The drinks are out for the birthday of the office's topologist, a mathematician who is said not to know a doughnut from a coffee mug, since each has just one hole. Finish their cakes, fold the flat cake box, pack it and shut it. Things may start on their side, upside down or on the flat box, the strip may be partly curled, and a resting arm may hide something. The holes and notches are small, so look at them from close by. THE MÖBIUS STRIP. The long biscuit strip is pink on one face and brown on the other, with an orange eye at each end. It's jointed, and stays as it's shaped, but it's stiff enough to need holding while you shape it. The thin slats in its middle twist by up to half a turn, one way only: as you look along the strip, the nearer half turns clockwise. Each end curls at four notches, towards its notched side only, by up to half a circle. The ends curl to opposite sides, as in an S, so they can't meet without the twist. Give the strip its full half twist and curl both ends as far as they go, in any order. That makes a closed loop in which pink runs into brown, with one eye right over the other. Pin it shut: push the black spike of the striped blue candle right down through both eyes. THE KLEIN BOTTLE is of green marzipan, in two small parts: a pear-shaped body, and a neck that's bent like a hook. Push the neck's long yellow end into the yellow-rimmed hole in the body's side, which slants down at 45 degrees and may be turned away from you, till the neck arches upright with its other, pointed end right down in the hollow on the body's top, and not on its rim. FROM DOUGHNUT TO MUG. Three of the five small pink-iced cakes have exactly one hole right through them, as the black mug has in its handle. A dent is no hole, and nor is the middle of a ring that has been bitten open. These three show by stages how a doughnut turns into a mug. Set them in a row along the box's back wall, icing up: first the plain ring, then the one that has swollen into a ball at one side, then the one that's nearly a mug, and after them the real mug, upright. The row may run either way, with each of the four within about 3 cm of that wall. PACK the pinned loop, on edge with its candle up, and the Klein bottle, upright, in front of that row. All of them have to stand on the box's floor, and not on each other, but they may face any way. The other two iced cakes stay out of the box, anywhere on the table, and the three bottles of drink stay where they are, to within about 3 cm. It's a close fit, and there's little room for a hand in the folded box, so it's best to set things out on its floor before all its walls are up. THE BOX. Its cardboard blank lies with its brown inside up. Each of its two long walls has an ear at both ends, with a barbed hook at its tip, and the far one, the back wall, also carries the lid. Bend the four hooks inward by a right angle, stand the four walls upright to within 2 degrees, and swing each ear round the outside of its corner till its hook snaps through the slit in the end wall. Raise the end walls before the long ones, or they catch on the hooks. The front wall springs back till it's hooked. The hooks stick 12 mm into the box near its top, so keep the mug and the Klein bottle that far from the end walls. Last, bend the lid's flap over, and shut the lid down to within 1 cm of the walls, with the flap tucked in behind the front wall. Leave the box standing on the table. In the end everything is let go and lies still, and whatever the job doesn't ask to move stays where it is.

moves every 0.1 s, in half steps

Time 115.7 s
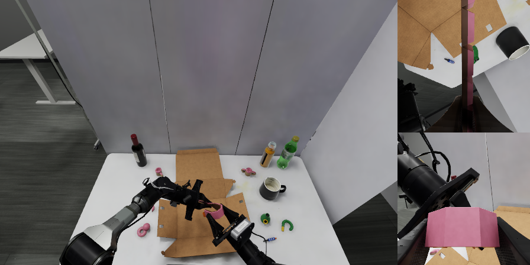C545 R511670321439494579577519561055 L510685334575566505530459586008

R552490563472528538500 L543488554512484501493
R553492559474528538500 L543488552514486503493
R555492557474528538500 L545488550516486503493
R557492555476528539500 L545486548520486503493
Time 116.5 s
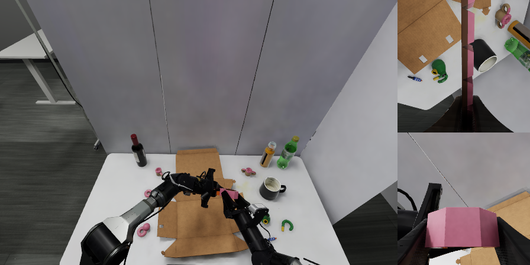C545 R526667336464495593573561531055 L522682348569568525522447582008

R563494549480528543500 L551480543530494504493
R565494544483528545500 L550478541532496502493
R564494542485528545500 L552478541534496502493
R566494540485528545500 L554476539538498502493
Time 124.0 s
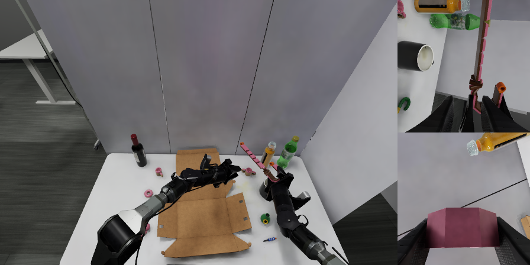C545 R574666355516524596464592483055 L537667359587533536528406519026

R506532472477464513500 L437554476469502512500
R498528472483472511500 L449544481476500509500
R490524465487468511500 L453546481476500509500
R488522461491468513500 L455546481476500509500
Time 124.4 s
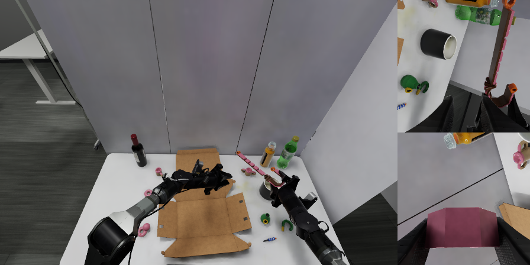C545 R576670351499533594462587469055 L529675354586543528534411532026

R486518463493472512500 L461540482478500507500
R478516461497470510500 L465538486482498507500
R476512461499472512500 L469532490486496507500
R480510461501476512500 L471528492488496507500
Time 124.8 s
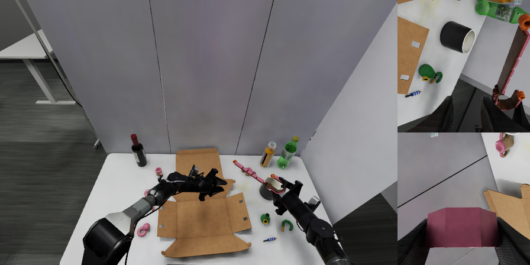C545 R575673345484536592462584460055 L524681351585548523537417541026

R476506467501478510500 L478522495490496505500
R478506473500482508500 L480518497492498504500
R483502477500486508500 L482516497492498504500
R483502477500488508500 L484516497494498504500
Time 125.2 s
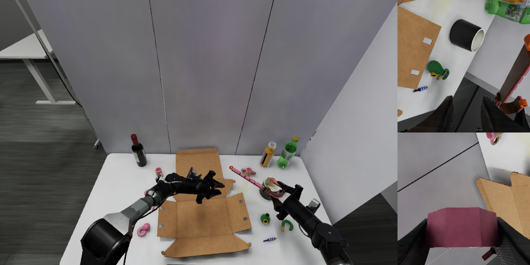C545 R573674342475536590463582457055 L522683349584551520538419545026

R485504477502488508500 L484518499494496504500
R483504477502488508500 L484518499494496504500
R485502481502490506500 L486514501494496504500
R487498487502492506500 L488510503
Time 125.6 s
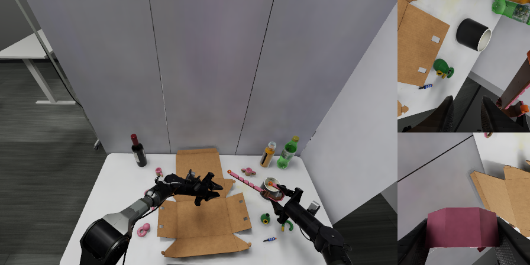C545 R572675339470536588464581455055 L520685348583553518540422548026

R489496491502496506500 L492506504
R492498492 L492504506
R492498494 L494502506
R492496494 L494504506
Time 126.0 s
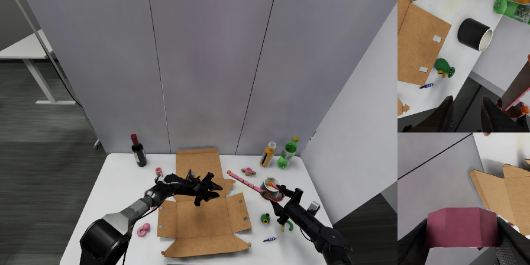C545 R571675339469536588464581455055 L520686347583553517540422548026

R492496494 L494502506
R492496494 L494502506
R492496494 L494502506
R492496494 L494502506
R492496494 L494502506
R494496496 L494504506
R494498498 L494504506
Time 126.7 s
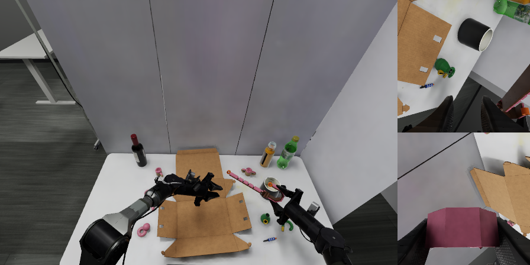C545 R571675338469535588463581455055 L520686347583553517540422548026

R496500498 L494504506
L494502506
R496500498 L494502506
L496502506
L496502506
L496502506
L496502506
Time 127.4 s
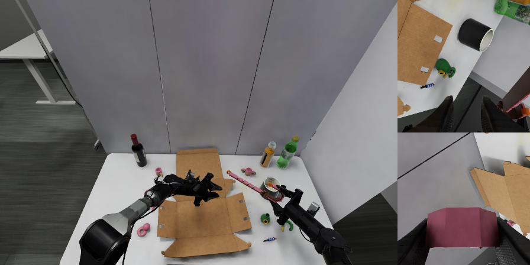C545 R571675338469534588462581455055 L520686347583554517540422549026

L498502506
L498500504
hold
hold
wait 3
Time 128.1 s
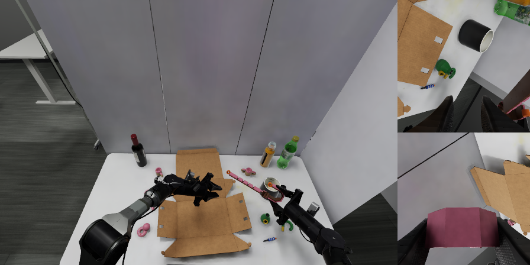C545 R571675338468534588462581455055 L519686348582554518540422549026

hold
hold
hold
L500500500500500500540
L500500500500500500540
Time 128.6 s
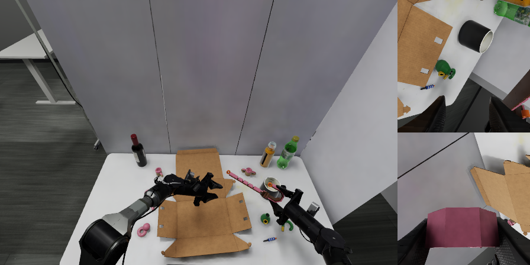C545 R571675338468534588462581455055 L519686348582554518540422549050

L500500500500500500540
L500500500500500500539
L500500500500500500526
L500500500500500500510
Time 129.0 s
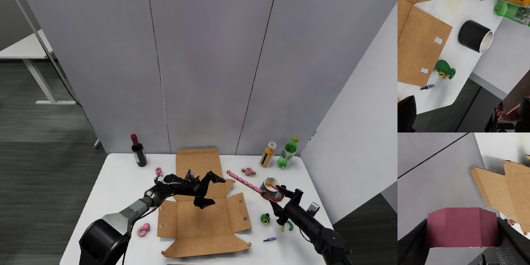C545 R571675338468534588462581455055 L519686348582554518540422549098

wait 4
L500500498
L512508501
L526516505502502498500
L537524512
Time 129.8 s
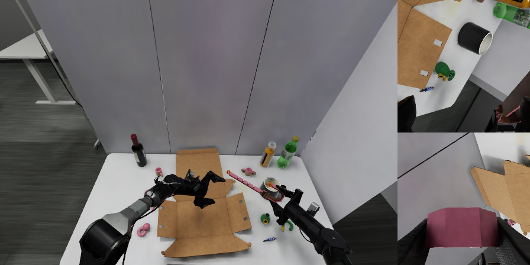C545 R571675338468534588462581455055 L520687349582554519540422548098

L549530513502506498500
L551524513
L549516513
L545496515
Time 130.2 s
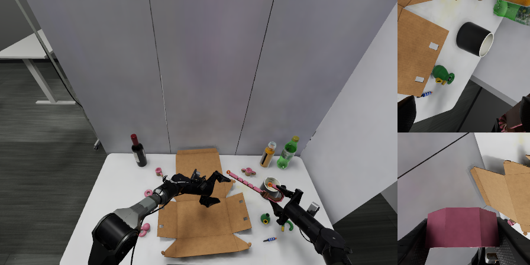C545 R571675338468534588462581455055 L526690351583553518540421547098

L543480520
L543466522
L545460519
L551456513
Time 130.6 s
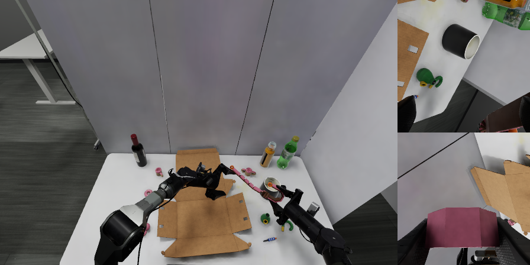C545 R571675338468534589462581455055 L532683357583552520539420546098

L556456507
L562460498
L566464494498504500500
L571474482
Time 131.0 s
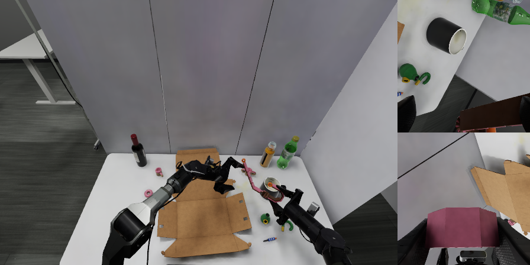C545 R571675338468534589462581455055 L541675358583552520539420546098

L575480476
L574490466
L574498460
L567512452
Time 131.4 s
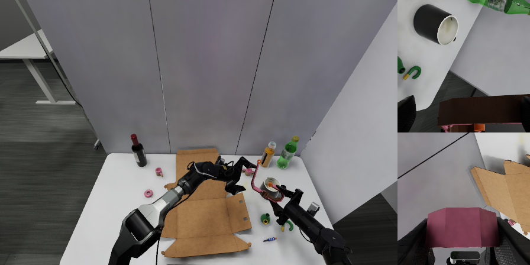C545 R571675338468534589462581455055 L551672354583552519539421547098

L561520450
L544520463
L534526466
L526530468
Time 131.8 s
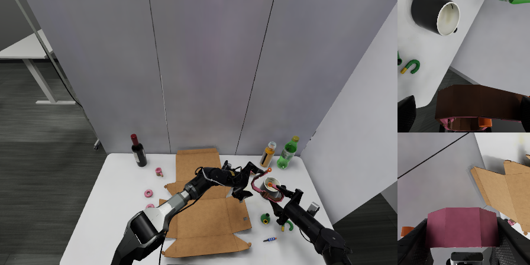C545 R571675338468534588462581455055 L557674350583552519539421547098

L522530471
L517524473
L513516477
L509502487
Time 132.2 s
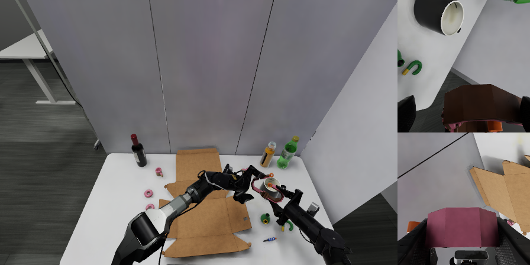C545 R571675338468534588462581455055 L558677348583552520539421547099

R500496502 L508492496
L508486502
R502496502 L508484508
R502496502 L506496508
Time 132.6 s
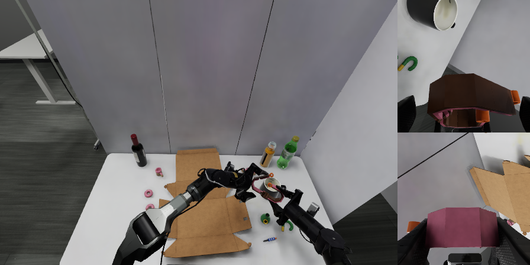C545 R571675338468534588462581455055 L559673348584551518539420546099

L504508504
L504514500
L504514500
L504514500
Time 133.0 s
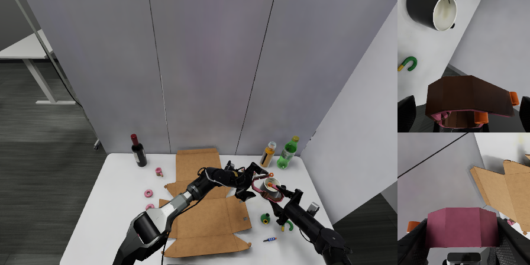C545 R571675338468534588462581455055 L559672349584552518539420546099

L504512500
L504512500
L504512500
L504512500
L504512500
L504510500
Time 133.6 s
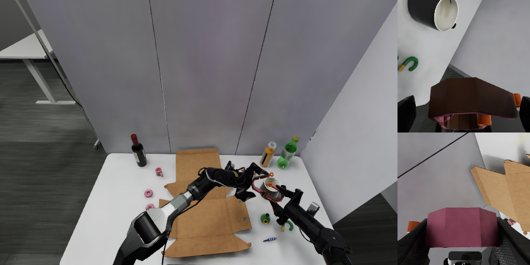C545 R571675338468534588462581455055 L560673349583552518540421546099

L502508500
L502506500
L502506500
L502506500
L502506500
L502506500
L502506500
L502506500
L502506500
L502504500
hold
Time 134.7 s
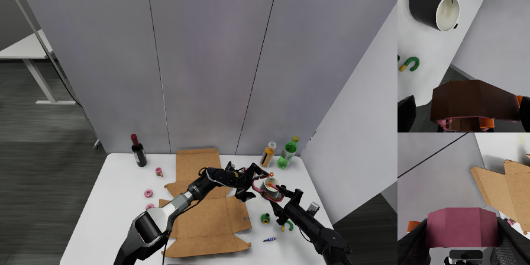C545 R571675338468534588462581455055 L560674349583553517540421546099

hold
L500500500500500498495
L500500500500498498495
L500500500500498498490
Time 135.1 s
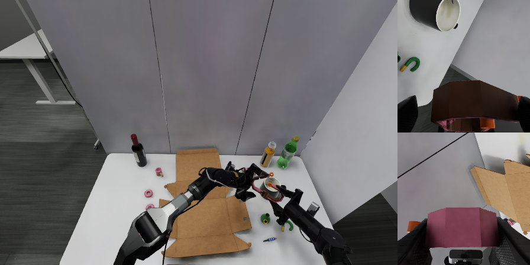C545 R571675338468534588462581455055 L560674349583553517541421546093

L500500500500498498490
L500498500500500498490
L500498498500500498490
L500498498500500498490
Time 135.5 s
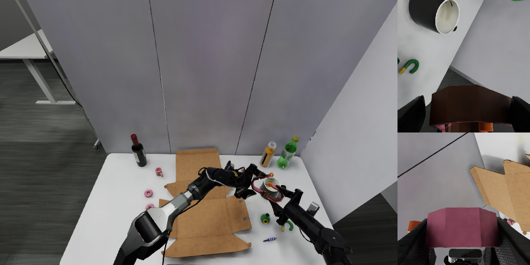C545 R571675338468534588463581455055 L559674350583552519540421546078

L500500496498500500490
L500500494498500500490
L502500492498500500490
L502502492498502500490
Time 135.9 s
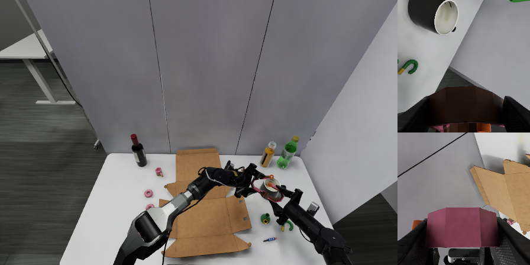C545 R570675338468534588463581455055 L559674350583552519539421547064

L502500492498502500490
L502500492500502500490
L502498494500500498490
L504496494500500498490
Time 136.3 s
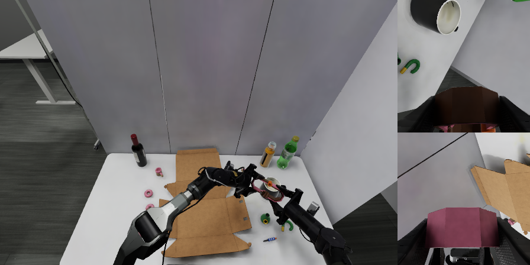C545 R571675338468534588462581455055 L559675350583553518540421547056

L504496494500500498495
L504496494500500498495
L504496494500500498495
L504496494500500498505
L504496494
L504496494
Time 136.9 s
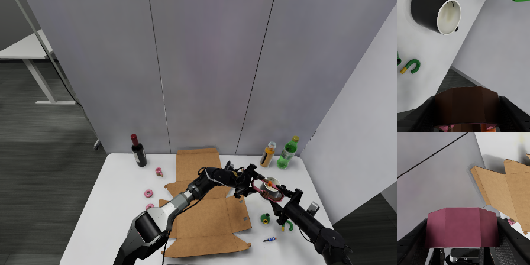C545 R571675338468534588462581455055 L559675350583553518540421547056

L502496496
L502494496
L502496496
L504494496
L504494496
L502494496
L502494496
L504494496
L504494496
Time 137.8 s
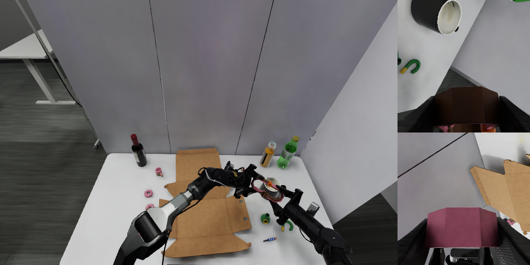C545 R571675338468534588462581455055 L559675350583553518540421547056

L502494496500500498525
L502494496500500498525
L502494496500500498514
L502492498
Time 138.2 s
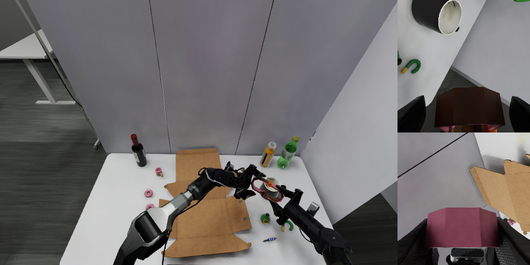C545 R571675338468534588462581455055 L559675349583553518540421547079

L502492498
L502492498
L502492498
L502492498
L502492498
L502494498
L500494498
L500492498
L500494498
L502492498
L500492498
L500492498
L500492498
L500492498
L500492498
L488482497
L474474493
R500502500 L458468492
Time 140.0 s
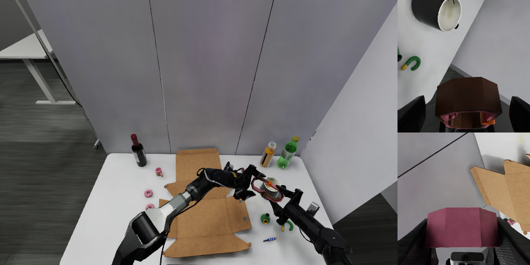C545 R571675338468534588462581455055 L558673348583552518540421547079

R502504500 L446468495
R486514505492494502500 L438476500502498504500
R470526510486488505500 L434484502502498506500
R449542515478480509500 L432498502503498510500
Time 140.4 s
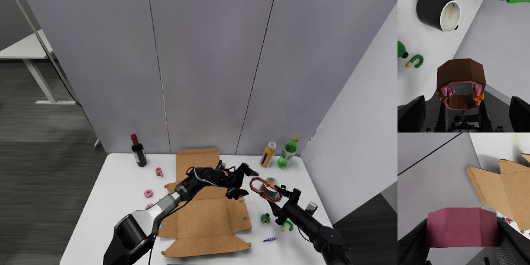C545 R569677339465537586462578451055 L549668347583553519540421546079

R433550518473474512500 L428510502505500514500
R449536513480480509500 L448512503503500512500
R446534509480480507500 L440516505505500514500
R442538507478478507500 L426520508507498518500
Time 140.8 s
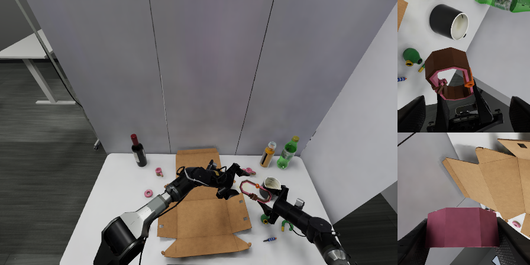C545 R560684341454545577464569438055 L540669347580556521543422546079

R442538507478478507500 L424520506509500518500
R442538503478478507500 L418520507509498518500
R442538503480478507500 L414522505511500519500
R440540501478478507500 L406522505511500521500
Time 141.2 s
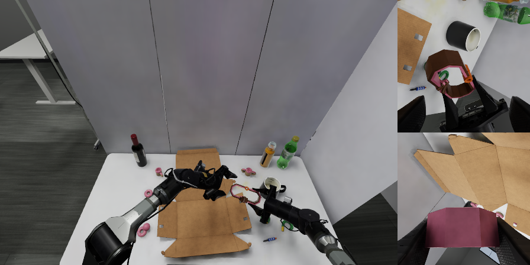C545 R552691342445552565469560426055 L527671347575562525549424542079

R454528501484484505500 L430518506509500518500
R454528499482484505500 L428518502509500518500
R450532497482482505500 L420520501509498518500
R442538495478480505500 L408522497509500520500
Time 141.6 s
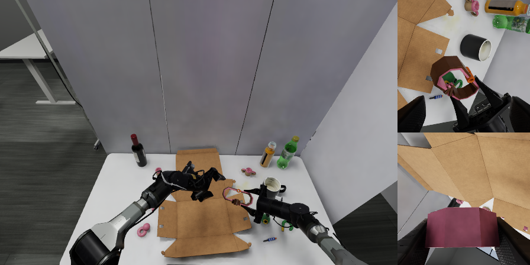C545 R544696343438556555474552418055 L515673347569566529555426539079

R452530495482482505500 L426516502509500518500
R452530495482482503500 L426516498509500518500
R445534491480482503500 L420518497509500520500
R437540490478480503500 L409520491511500521500
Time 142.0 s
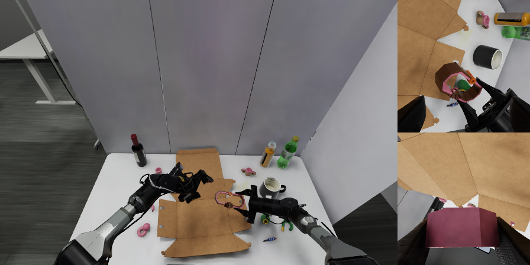C545 R537701342433560543481543412055 L503675346564570533560428535079

R451532489482484503500 L426516496509500518500
R451534489482482503500 L426516494509500520500
R445536487482480501500 L419518491509500522500
R435542484478478501500 L405520487511500523500
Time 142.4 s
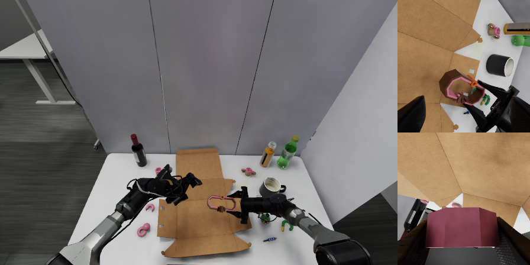C545 R528707341429563531489534407055 L491676345557573538566432531079

R449534485482482501500 L423516490509500520500
R449536483482482501500 L425516488509500520500
R443538481480482499500 L421516486509500522500
R435544478478478499500 L409518483511500525500
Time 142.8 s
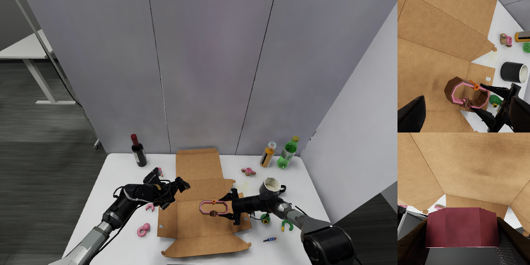C545 R520713339427566518498525403055 L479678343551575543572436527079

R447536481482482499500 L425516486507500522500
R449536479482482499500 L425516484507500522500
R445540477482482499500 L419516481509500524500
R439544475480480497500 L408518475510500528500
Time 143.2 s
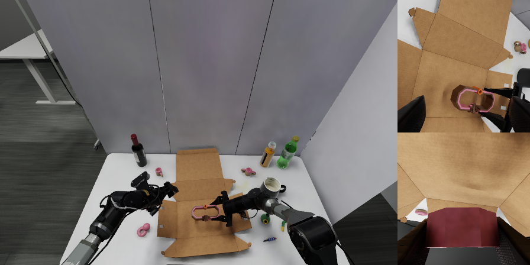C545 R511719337427568505507516402055 L467679340543577548578442524079

R451536477484484499500 L429516482507500524500
R457532478486486499500 L429516478507500526500
R459530478486486499500 L420518474508500528500
R457534478486484497500 L410518471508500530500
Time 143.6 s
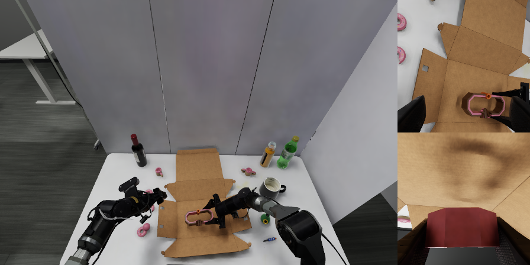C545 R504724335428569496515509401055 L455680336533578553585451520079

R467524480488488497500 L433516478505500524500
R483514485492492498500 L435516476503500526500
R493506488496496500500 L426518470504498528500
R496504492 L416518465506498532500
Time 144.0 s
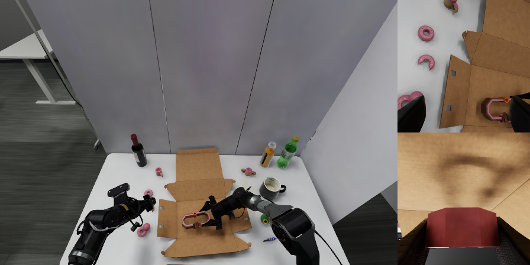C545 R501727334429569491518506402055 L445682332523579557590461518079

R498504492 L412520461504498534500
R498504492 L411520457502498536500
R498504492 L420520458502498534500
R498504492 L426520460500498534500
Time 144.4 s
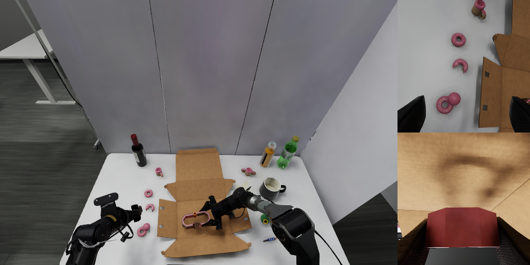C545 R501727334429569491518506402055 L432684326508579561596476518079

R498504492 L436518464498496530500
R498502492 L442516467495496526500
R498502494 L450516471495496522500
R498500496 L465512478495498516500
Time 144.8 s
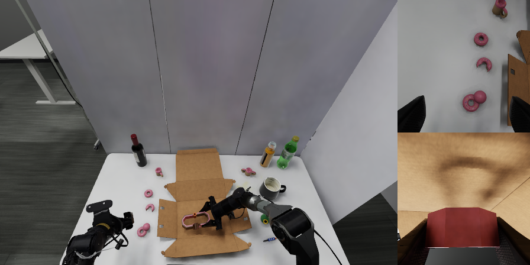C545 R501727333429569490518505402055 L424686322498579561598489518079

R498500496 L471512482495498512500
L475512481495498512500
L475512481495496510500
L477510483495496510500
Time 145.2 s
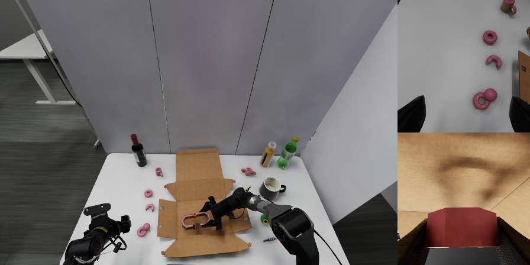C545 R501727333429569490518505402055 L421687319493579561598494519079

L477510483495496510500
L477510483495498510500
L475512483495498510500
L481510487494498506500
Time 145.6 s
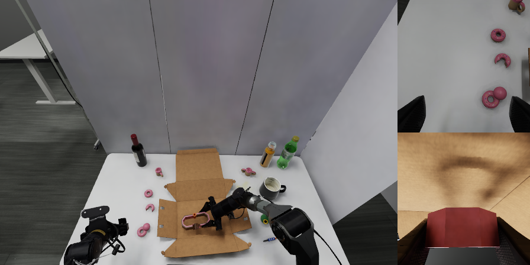C545 R501727333428569490519505402055 L418687318489579561598499519079

L487508491494498504500
L494506494
L496506496
L496506494
L496506494
